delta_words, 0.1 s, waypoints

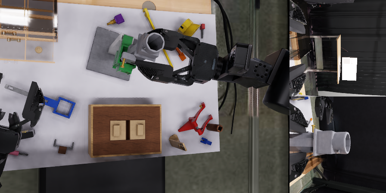R 173 565 121, -95 26 19, 19 -2 98, 38. L -89 658 64, 25 -1 97, 97 -1 -25, 63. Camera 876, 30 95 4, 95 -30 0

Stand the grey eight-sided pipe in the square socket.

R left 4 down 5 away 3 tipaway 0 close 38 L right 0 tipaway 0 close 1
